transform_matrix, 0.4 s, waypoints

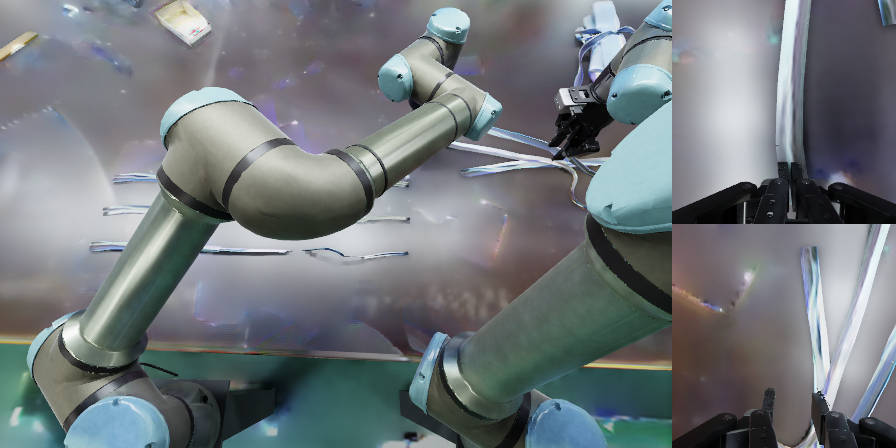R 563 -496 129, 0 0 -100, 100 3 0, 32. L 683 -198 32, 0 0 -100, -100 9 0, 4. Camera 81 7 765, 42 0 -91, 1 -100 0
right matrix: -0.032 0.999 -0.002 0.563 0.999 0.032 0.003 -0.496 0.003 -0.002 -1.000 0.129; gripper: 0.032
left matrix: -0.090 -0.996 -0.004 0.683 -0.996 0.090 0.001 -0.198 0.000 0.004 -1.000 0.032; gripper: 0.004

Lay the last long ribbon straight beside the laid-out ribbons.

right matrix: 0.010 1.000 -0.004 0.574 1.000 -0.010 0.004 -0.436 0.004 -0.004 -1.000 0.125
left matrix: -0.216 -0.976 0.000 0.744 -0.976 0.216 0.003 -0.070 -0.003 0.001 -1.000 0.098; gripper: 0.000
